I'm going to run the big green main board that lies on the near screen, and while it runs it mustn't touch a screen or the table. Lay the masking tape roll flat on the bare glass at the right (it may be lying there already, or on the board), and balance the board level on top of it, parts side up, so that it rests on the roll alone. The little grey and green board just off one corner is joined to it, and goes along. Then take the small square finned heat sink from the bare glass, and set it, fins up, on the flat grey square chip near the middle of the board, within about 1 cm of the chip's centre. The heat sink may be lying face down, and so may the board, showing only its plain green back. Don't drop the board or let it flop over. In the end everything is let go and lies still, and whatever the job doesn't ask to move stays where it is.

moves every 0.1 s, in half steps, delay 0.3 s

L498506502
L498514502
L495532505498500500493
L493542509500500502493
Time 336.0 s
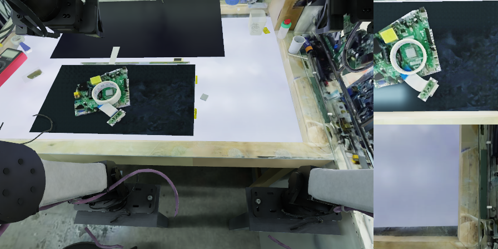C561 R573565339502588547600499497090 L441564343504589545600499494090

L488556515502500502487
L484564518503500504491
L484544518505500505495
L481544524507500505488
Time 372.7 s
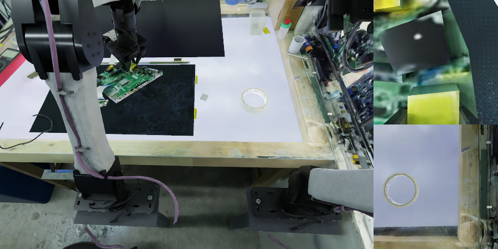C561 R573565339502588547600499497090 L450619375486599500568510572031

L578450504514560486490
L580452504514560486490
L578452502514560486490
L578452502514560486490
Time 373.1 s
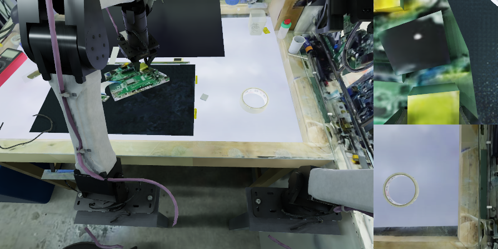C561 R573565339502588547600499497090 L461619374492600502588506547031

L579450500516560486490
L579450498516560484490
L579450496516562484490
L579450496518562482490
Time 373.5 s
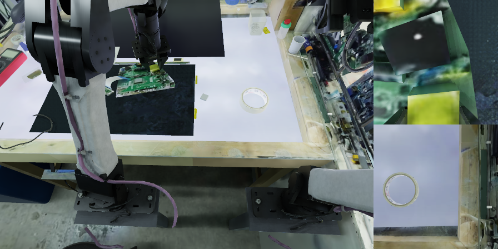C561 R573565339502588547600499497090 L470619372496600503597503524031

L579450494518560482490
L579448494518560482490
L581448494518560482490
L580448492518560482490
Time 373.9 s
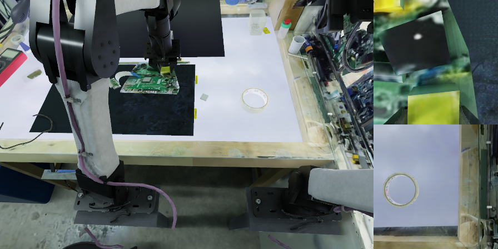C561 R573565339502588547600499497090 L479619369502600503600499496031

L580448488519562480490
L580448486521562481490
L580446486521562479490
L580446486521560479490
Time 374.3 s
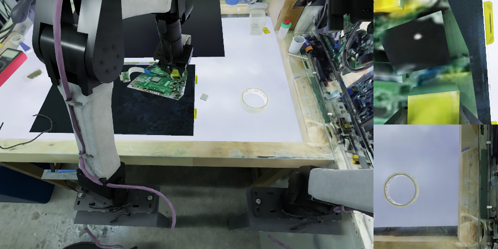C561 R573565339502588547600499497090 L488620365506600502595495468031

L581446484521560479490
L581448482521560477490
L581446480521562477490
L581446480521562475490
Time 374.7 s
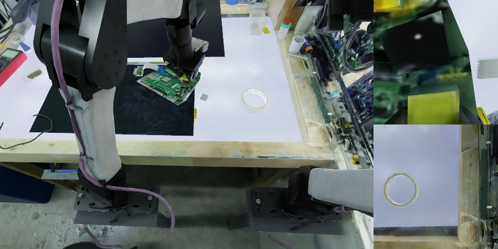C561 R573565339502588547600499497090 L497619361511599502582492443031

L581444480523562475490
L582444476524560473490
L580444474522560473490
L578442476522558473490
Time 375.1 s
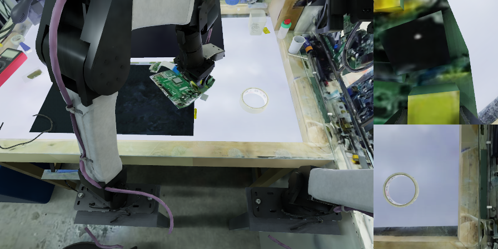C561 R573565339502588547600499497090 L505620355515599500562491422031

L566442486519546474490
L560444490519540474490
L558444491518534474490
L556444491518532474490
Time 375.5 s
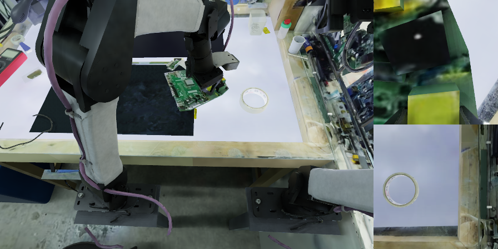C561 R573565339502588547600499497090 L512620349519598498537491408031

L553442495516526474490
L551442495516524474490
L549442496515522476490
L549442494515524476490
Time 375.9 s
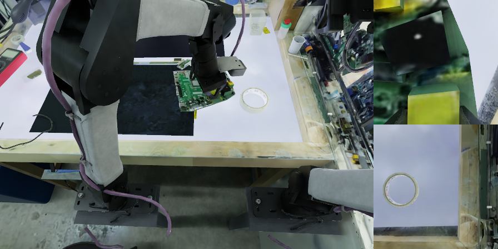C561 R573565339502588547600499497090 L515620347521598497526492404031

L549442496513520476490
L547442498513518476490
L545442498513516476490
L542442501513514476490
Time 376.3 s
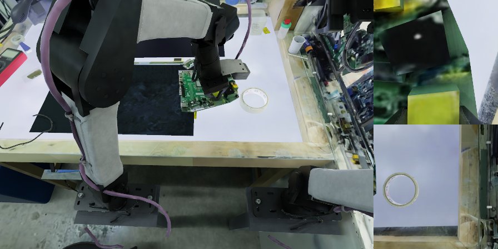C561 R573565339502588547600499497090 L516620345522598497518493402031

L542442501513512476490
L540442505511508475490
L540442505511508477490
L538440505511506477490
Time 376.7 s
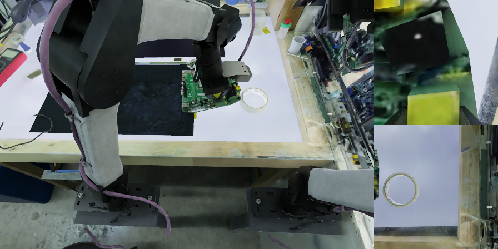C561 R573565339502588547600499497090 L517620345522597497514493401031

L537442507511506477490
L538442505511506477490
L538442505511506477490
L537442507511506477490
L537442507511506477490
L538440505511506477490
L537440507511506477490
L537442507511506477490
L538442505511506477490
L537440507511506477490
L537442507511506477490
L537442507511506477490
L538442505511506477490
L537442507511506477490
L537440507511506477490
L538440505511506477490
L538442505511506477490
L537442507511506477490
L537440507511506477490
L538442505511506477490
L544442506511506477490
L550442504511506477490
L564442500511506477490
L579442500511506477490
L597442499511504477490
L611444502511502477490
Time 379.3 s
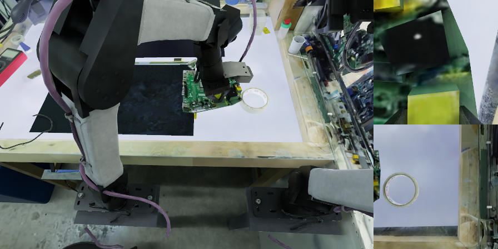C561 R573565339502588547600499497090 L519620343523597496512493401031

L619456497509500481490
L618466495506498483490
L597466497504496484490
L587462499504496484490
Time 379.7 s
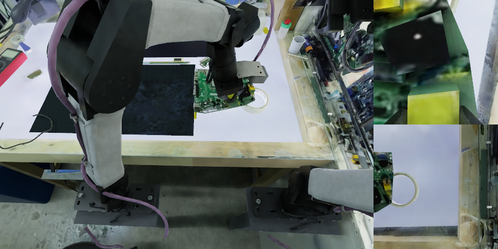C561 R573565339502588547600499497090 L532618341526597498509496401031

L578458502506496485490
L574456504506496485490
L564458502506498485490
L561460500504498484490
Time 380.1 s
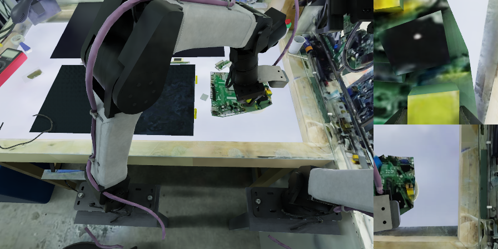C561 R573565339502588547600499497090 L541618339526597498510496401031

L557460499504500484490
L554460501504500484490
L554460501504500484490
L552460501504500484490
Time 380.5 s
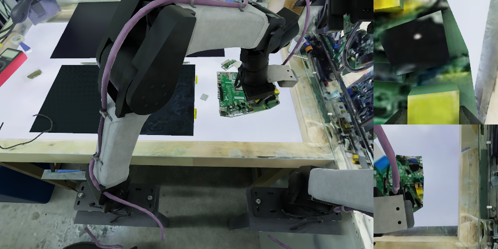C561 R573565339502588547600499497090 L545618339525597499511496401031

L552458503504500484490
L552458501504500484490
L546458502504500484490
L542458501504500484490
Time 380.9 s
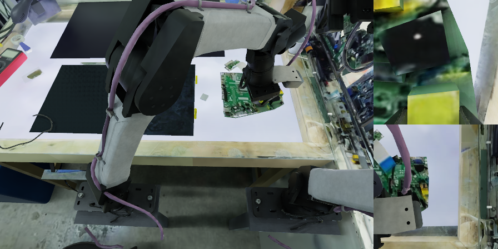C561 R573565339502588547600499497090 L548619338525597499511496401031

L536460503504500484490
L536458505506500483490
L536460505506502483490
L538460505506502483490
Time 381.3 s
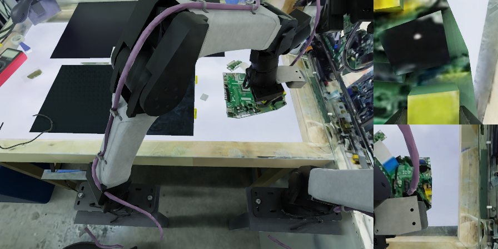C561 R573565339502588547600499497090 L549619338525597499511496401031

L538460505504502482490
L538460505504502482490
L538460503504502482490
L538458503504502482490
L538460503504502482490
L538458505506502483490
L538460503504502482490
L538460503504502482490
L538460503504502482490
L538460503504502482490
L538460503504502482490
L536462505504502482490
L530468504504502486490
L518476502503500490490
L510482501501500492490
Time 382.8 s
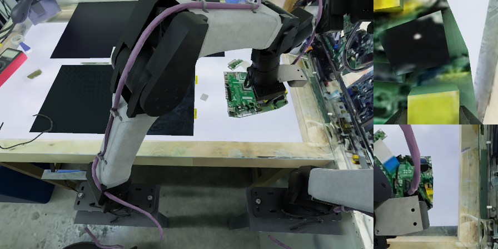C561 R573565339502588547600499497090 L552616338528596500511497401031

L508486501501500494490
L508484501501500494490
L508484501501500494490
L508484501501500494490
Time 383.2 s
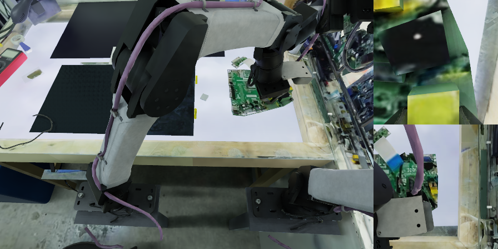C561 R573565339502588547600499497090 L553616338529596500511497401031

L508488501501500494490
L508492501501500494490
L508502501503500494490
L506512501
L504524501
L501534496
L500536498
L502536498
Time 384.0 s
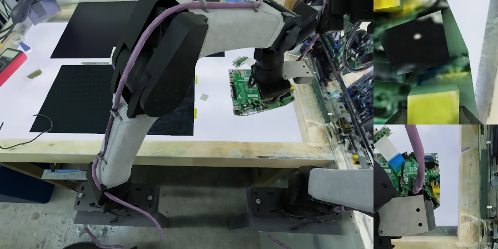C561 R573565339502588547600499497090 L554617339531595501511497401031

L502532498
L502532498
L500532498
L498534498
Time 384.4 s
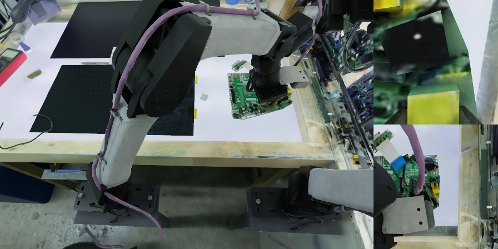C561 R573565339502588547600499497090 L554621339532595502511498401031

L498536498
L497536496
L497534496
L497530496
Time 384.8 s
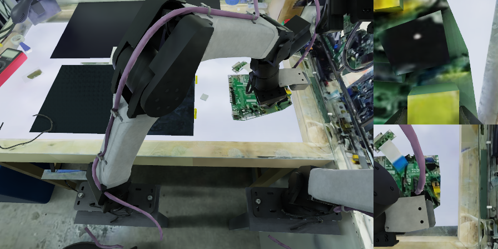C561 R573565339502588547600499497090 L554623339533595502511498401031

L497524496
L497520496
L495520495
L495520495
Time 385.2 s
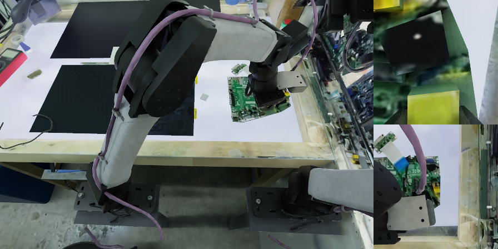C561 R573565339502588547600499497090 L554624339533594502511498401031

L495520495
L495520495
L495520495
L495520495
L495520495
L495518495
L497512496
L497508496
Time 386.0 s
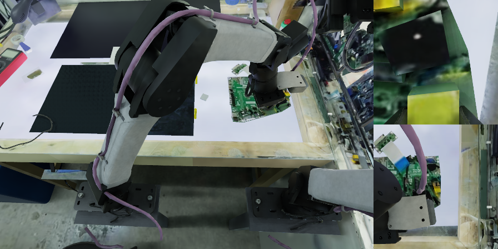C561 R573565339502588547600499497090 L554625339533595502511498401031

L495508495
L495508495
L495508495
L495508495
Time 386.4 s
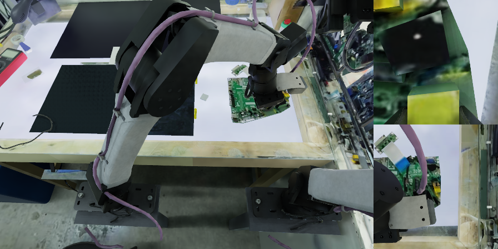C561 R573565339502588547600499497090 L554626339533594502511499401031

L495508495
L495508495
L495508495
L495508495
L495508495
L495508495
L495508495
L495506495
L495506495
L497504496
L497504496
L497502496
L496500497
L496498497497502504506
L496496497
L498496498498502502514
L498494498498500502507
L498486498498500502513
L498478498498500502506
L498460500498500502511
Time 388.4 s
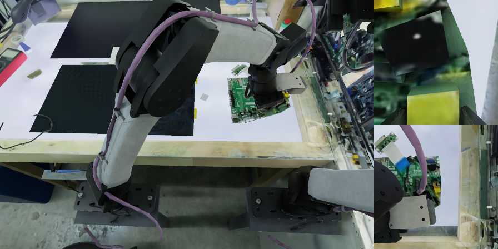C561 R573565339502588547600499497090 L554626339533594502511498401041

L500442502500500500506
L492422513500498498506
L481410520
L459398533501492496500
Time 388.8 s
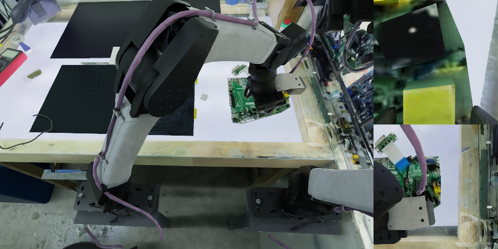C561 R573565339502588547600499497090 L554624339532595501511497401053

L439388547501486492500
L413386563503482490500
L398388571506480487500
L384400570506478487500
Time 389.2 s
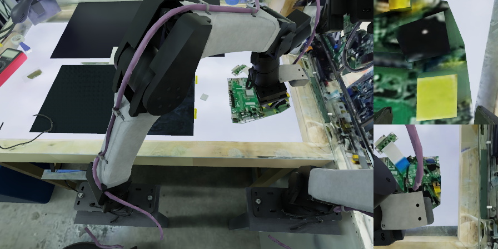C561 R573565339502588547600499497090 L550618342531595500514495401055

L373418562504476488500
L368430553504476488500
L367432547506478487500
L364430537508478487500
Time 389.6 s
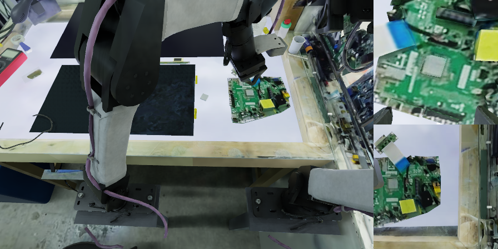C561 R573565339502588547600499497090 L530605356536593507531495405055

L367426533510478485500
L366428523512476485500
L365434517514476486500
L362440504514474486500
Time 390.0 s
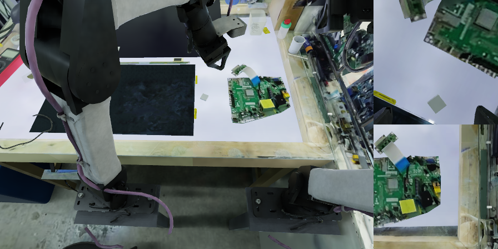C561 R573565339502588547600499497090 L510600363538592513544494411055

L363440500518474486500
L372442491518476488500
L382444489520478488500
L407450486519482490500
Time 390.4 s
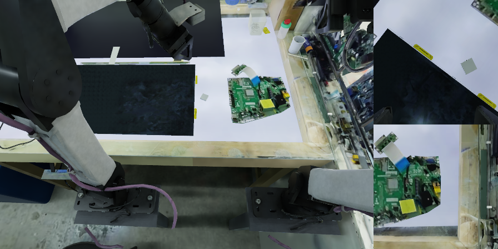C561 R573565339502588547600499497090 L483594365540589524562494421055

L423458484517486492500
R498502502 L449464487515492494500
R494506501500496500500 L465466489513496496500
R481518506498490500500 L483470494512500498500
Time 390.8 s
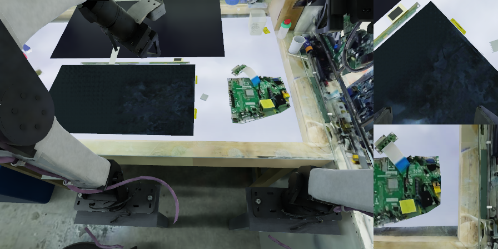C561 R573565339502588547600499497090 L468591363539586533571495430055

R469528508496484497500 L493472495510502497500
R450544514496474497494 L499472496510502499500
R441552519497466496494 L498472498510502499500
R428566523497458494491 L496472497510502499500
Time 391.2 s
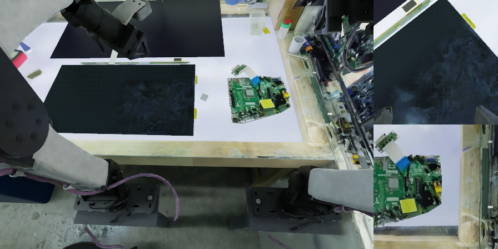C561 R571567339501589546600499500090 L464590362539585535573495431055

R418570528497452492494 L496472497510502499500
R411576533497448492492 L496472497510502499500
R410580537497448492495 L496472497510500499500
R412586539495448491492 L496472497510500499500
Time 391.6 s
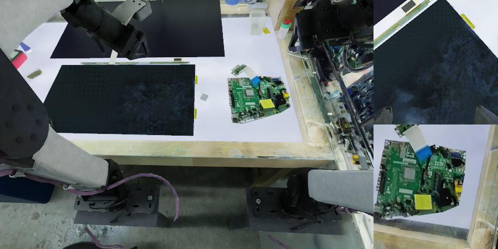C561 R559578341493591540598499521079 L464590362540585535572495431055

R410588537495446491494 L498476498508500499500
R406586538497446492491 L498482500
R405586536497444494494 L498486500
R405588534497444496492 L498486500
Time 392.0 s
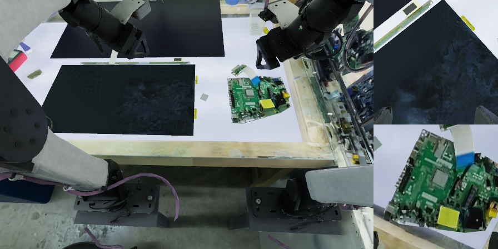C561 R542593346485594530586497551068 L464588362540584537572496431055

R403588532495444495494 L498486500
R408584528494446497492 L498486500
R410576525494448497495 L498486500
R424554526498456500495 L498486500
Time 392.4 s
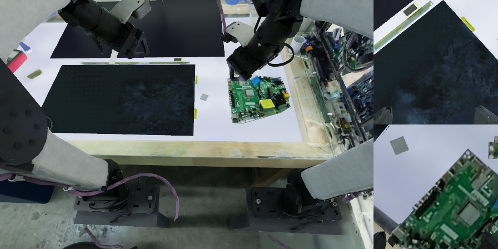C561 R527608351482596521568497573058 L464588362540584537572496431055

R434538528502462502500 L498488500
R451524522502472502500 L498492500
R462518513500478502500 L500494500
R475510507500486502500 L500496500
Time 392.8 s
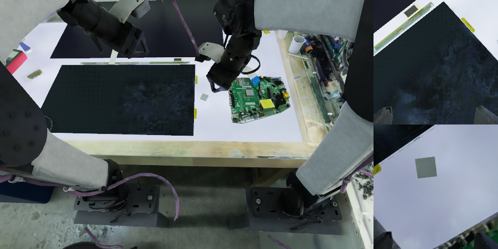C561 R517618353481597513553499585052 L464587362540583538572497431055

R484504502499490504500 L500496500
R488502500497494504500 L500496500
R490502499 L500496500
R492502499 L500494500
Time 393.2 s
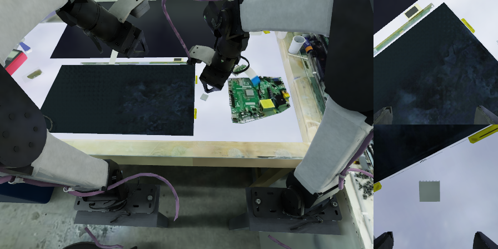C561 R513620355480597513547498588052 L464587362540583538572497431055

R492502499 L500496500
R492502499
R492502499
R492502499
R494502497
R497502496
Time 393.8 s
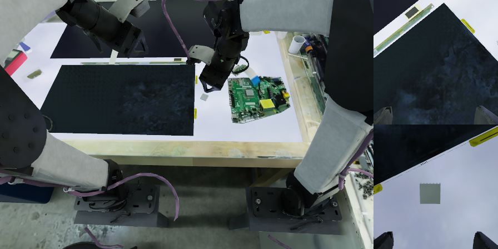C561 R512620356479597513546498589052 L464587361540583539572497431055

R499502494
R501502494
R501502496
R501502496
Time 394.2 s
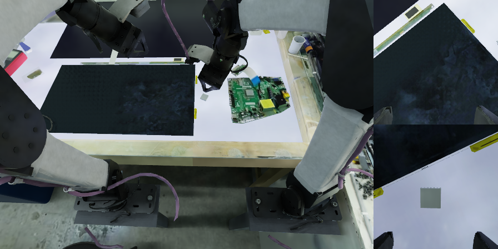C561 R512620356478597512545500589052 L464587361540583539572497431055

R501502496
R501502496
R501502496
R501502496
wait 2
R500504498
R498508498
R496518499
R496528499500502498500
R494540501
R494550501502506500500
R496556501502506500500
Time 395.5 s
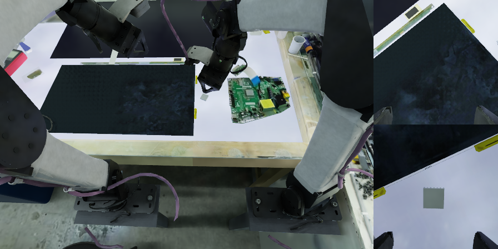C561 R511622355478597511544500590052 L464587361540583539572497431055

R497554504502508500500
R497544506502508500500
R497536506504506501500
R499532504504506499500
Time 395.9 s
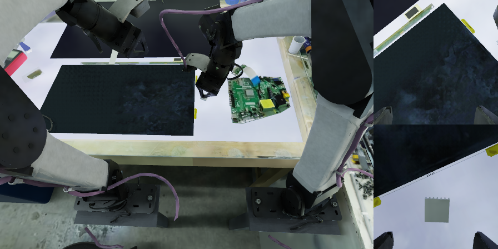C561 R510628355478597510545501590052 L464587361540583539572497431055

R502530502
R502526500
R506526501
R508528499
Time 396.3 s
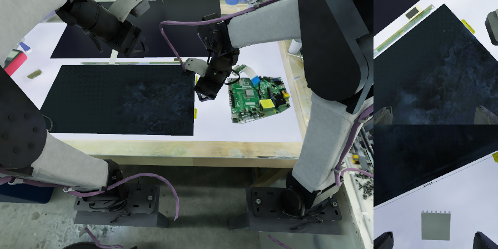C561 R509633356477597511545500589052 L464587362540583539572497431055

R508524499
R508522497
R508518499
R508516499
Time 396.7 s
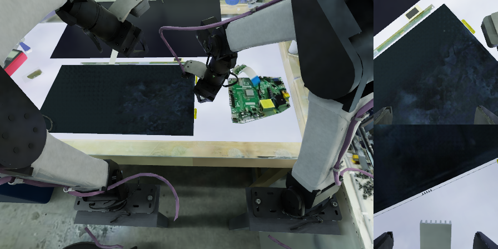C561 R508635356477597512546500589052 L464587362540583539572497431055

R510516497
R511516495
R511514495
R511514495
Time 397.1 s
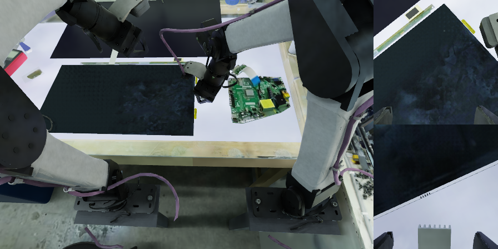C561 R508635356477596512546500589052 L464587362540583539572497431055

R511512495
R511512495
R511514495
R511514495
R511512495
R511512495
R511514495499504496500
R511512495499504496500
R511512495499504496500
R510512497
R510510497
R510510497
R510510497
R510510497
R510510497
R510510497
R510510497
R508508497
R508508497
R506504499
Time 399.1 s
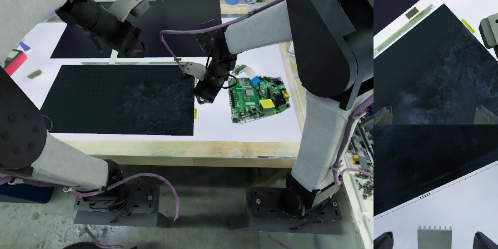C561 R508636356477597512546500589052 L464587362540583539572497431055

R506504499
R506504499500502498460
R504504499500502498460
R504504499500502500467
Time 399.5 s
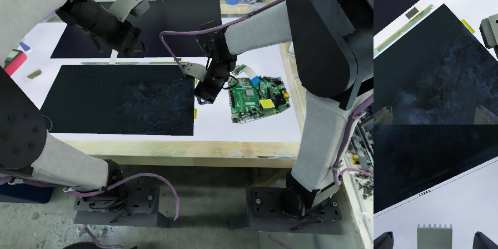C561 R509636356478597512546500589052 L464587362540583539572497431055

R504504497500502500481
R504504497498502500481
R504504497498502500481
R505504495
